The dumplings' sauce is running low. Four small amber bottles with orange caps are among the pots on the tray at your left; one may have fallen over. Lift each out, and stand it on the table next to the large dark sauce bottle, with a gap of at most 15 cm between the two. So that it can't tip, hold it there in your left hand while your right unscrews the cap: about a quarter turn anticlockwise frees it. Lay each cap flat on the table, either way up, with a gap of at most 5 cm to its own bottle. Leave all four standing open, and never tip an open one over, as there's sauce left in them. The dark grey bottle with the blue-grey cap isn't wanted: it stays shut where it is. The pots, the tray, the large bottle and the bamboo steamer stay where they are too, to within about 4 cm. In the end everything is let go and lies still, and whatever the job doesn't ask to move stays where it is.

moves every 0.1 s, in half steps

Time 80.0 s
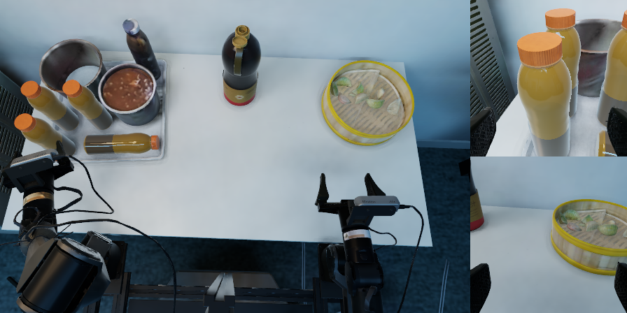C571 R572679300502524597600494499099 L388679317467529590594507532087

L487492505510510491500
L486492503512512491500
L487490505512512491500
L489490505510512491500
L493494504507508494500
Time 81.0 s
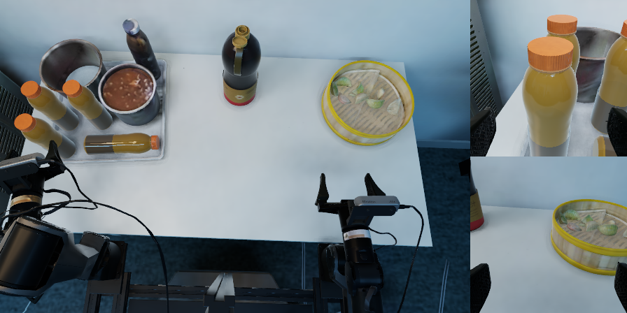C571 R572679300502524597600494499099 L385679317476526594597499525087

L499496502
L499496502
hold
hold
hold
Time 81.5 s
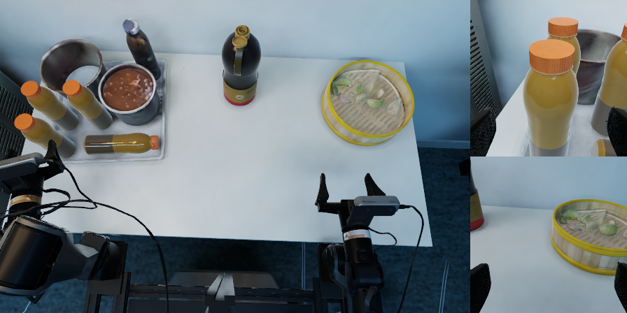C571 R572679300502524597600494499099 L385678317476525594597498525087

hold
hold
L497526513496502499500
L494550528491502498500
L490568537487500499500
L487576540485498499500
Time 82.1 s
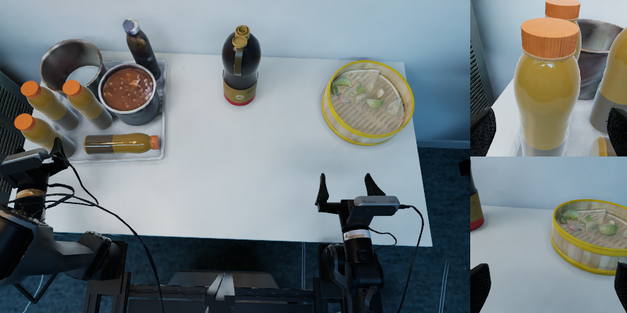C571 R572679300502524597600494499099 L384686322479529593597495524087

L485570534484498502500
L485572532484498502500
L485574534484500500500
L489556525488500501500
L494542520490500502500
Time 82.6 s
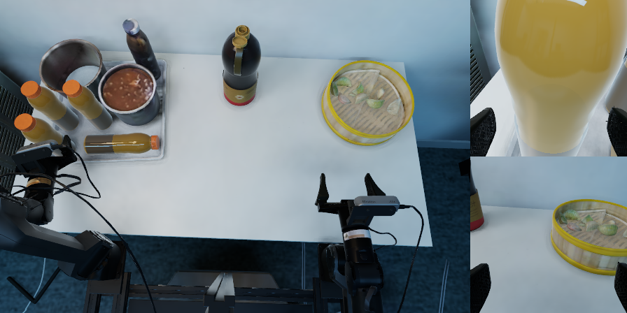C571 R572679300502524597600494499099 L382700329478538590597496525087

L496534519492500502500
L498526517494502501500
L498518511
L499512506
L503510505497502503500
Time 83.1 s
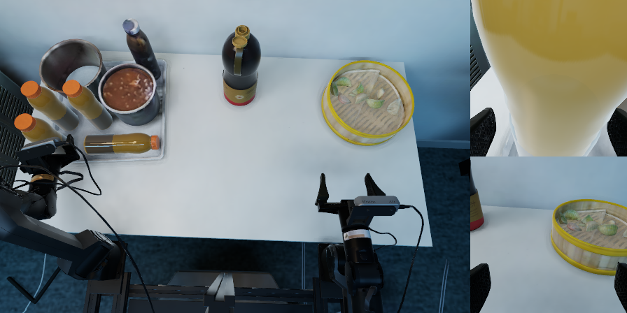C571 R572679300502524597600494499099 L381705331478541588597495526087

L503504505497502503460
L503502503499502502460
L502502500499502502460
L501502498499502502461
L502502500499502502461
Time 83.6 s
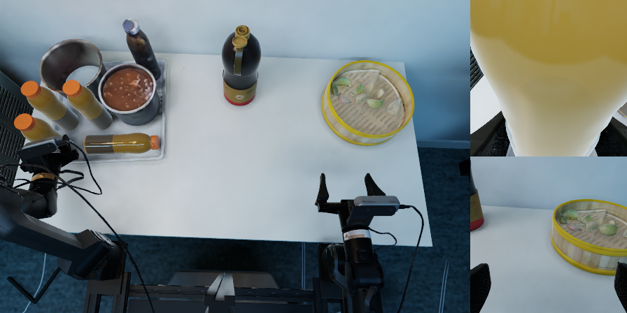C571 R572679300502524597600494499099 L381705332478541589597496525060

L502502500499502502461
L502488500
L502474500
L501454498
L502434501
L501444504
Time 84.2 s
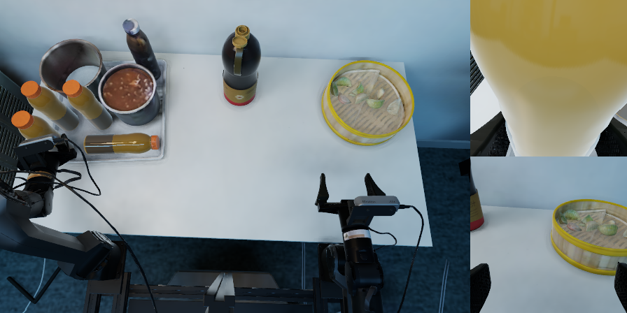C571 R572679300502524597600494499099 L382700331479544587597497525060

L499462504
L497474505505500503490
L495476505507500504490
L496474507507500504490
L496474507507500504490
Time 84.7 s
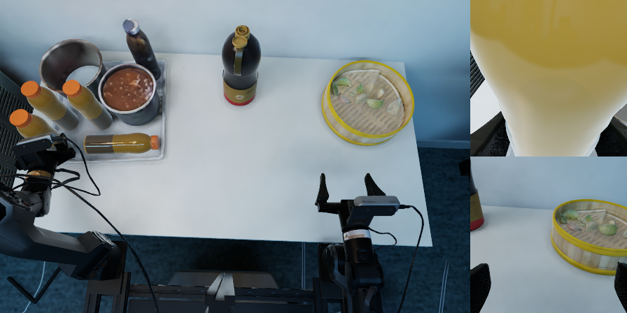C571 R572679300502524597600494499099 L382699331479545587597497525060

L496478507507500503490
L497484505
L500492502
L500494502
hold
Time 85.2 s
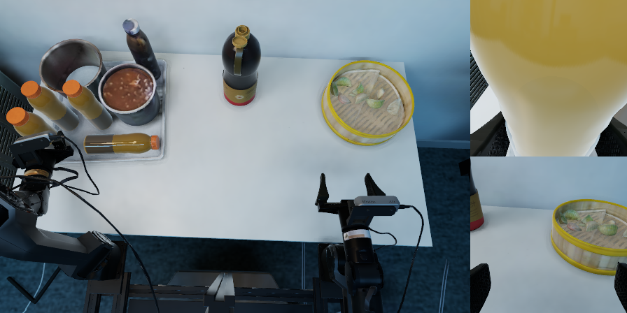C571 R572679300502524597600494499099 L381697331479543588597497525060

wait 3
L508480490502492501490
L513460478504482501490
L536456471503480497490
L554464469503484493490
L553480471500488492490
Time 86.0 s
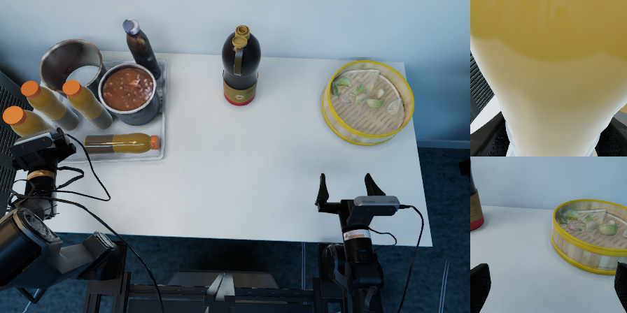C571 R572679300502524597600494499099 L388686329471537588595497532060

L561492482499500494490
L570496492499508494490
L582496500499516496490
L557502499497510497490
L556506502495514497490
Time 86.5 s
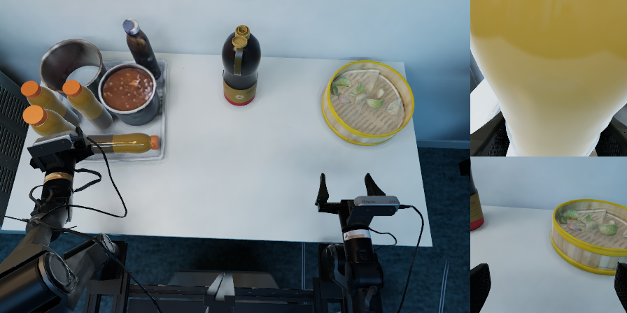C571 R572679300502524597600494499099 L402682329479535591597496524060

L565508506493518497490
L580506508494526499490
L556508503494518499490
L556508503494518499490
L567508507494522499490
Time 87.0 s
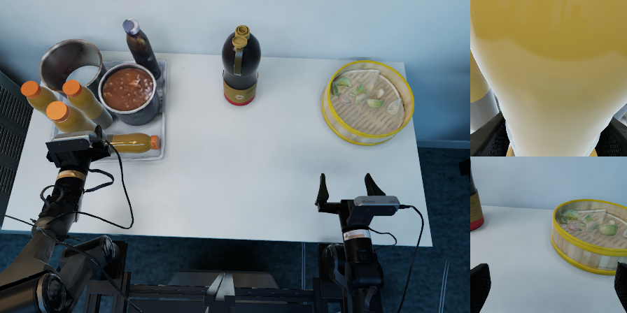C571 R572679300502524597600494499099 L415681330494535593600496508060

L576506511494526499490
L579504515494528501490
L582502516494528501490
L580502517494528501490
L580506518492528502490
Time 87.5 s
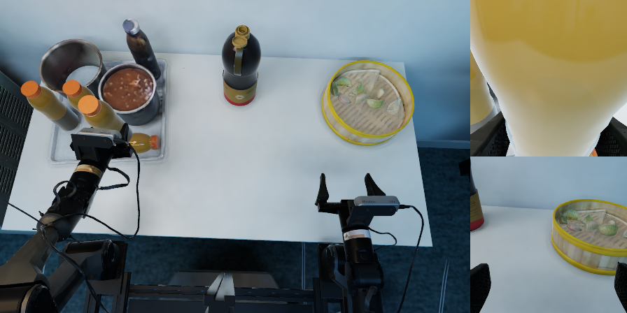C571 R572679300502524597600494499099 L433680333514536592599496486060

L582510518491528504490
L586512517489528505490
L556514512491518504490
L554514512491518504490
L565514514491520504490
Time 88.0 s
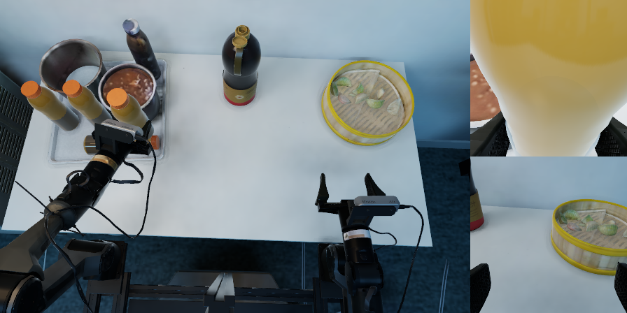C571 R572679300502524597600494499099 L447680336529539587595497469060

L582512518491524504490
L560512513493518504490
L558514513493516504490
L567514513493518504490
L582514516493522506490
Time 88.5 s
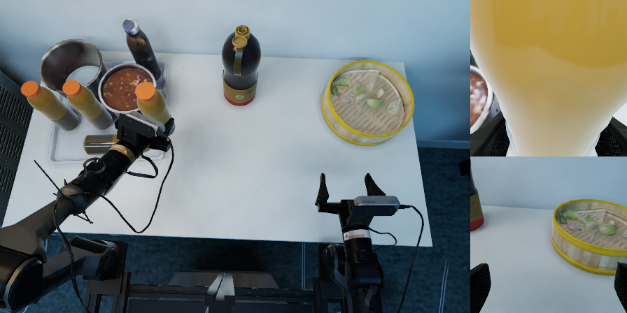C571 R572679300502524597600494499099 L462680339542541581589497455060

L558514511495514505490
L558514513495514505490
L565516516493514506490
L580516518493516506490
L558514511495512505490
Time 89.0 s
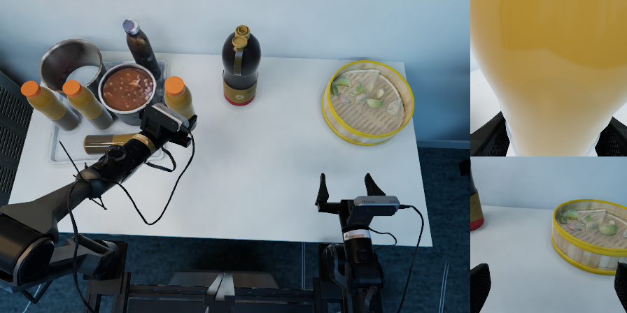C571 R572679300502524597600494499099 L476680342551542575583498445060

L558516511495512505490
L567516513495512505490
L582516516495514505490
L558516511497510505490
L558516511497510505490
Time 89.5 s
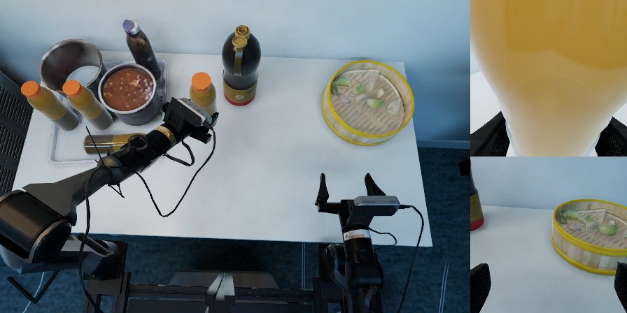C571 R572679300502524597600494499099 L490681345558543570577499437060

L567518513497510505490
L582516516497512503490
L560516511497508503490
L558516511497508505490
L567520513499508504490
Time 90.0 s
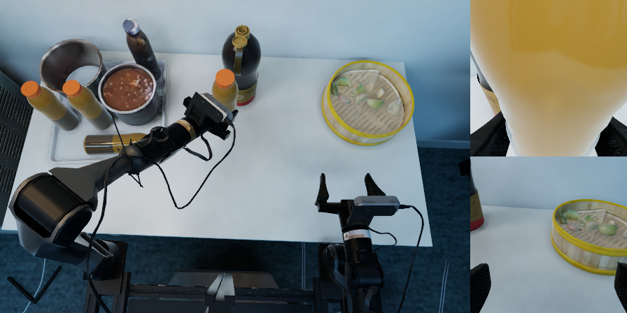C571 R572679300502524597600494499099 L505682349563543565573498431060

L582520516499510504490
L558518509499508504490
R497496503494498501469 L558518509499506502490
R494490508490496502469 L566520511499506502490
R490484510487496505483 L582520516499508502490
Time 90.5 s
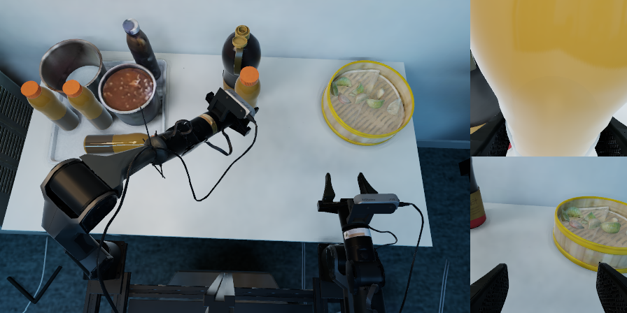C571 R571679301500529596600496501069 L519684352567542562568499427060

R494486508490496502500 L560518509499506502490
R493484514486496503500 L560520509499504502490
R488482519480496503500 L567522513499504502490
R485476526476494503500 L582526516500506502490
R490482519484496502500 L557520507
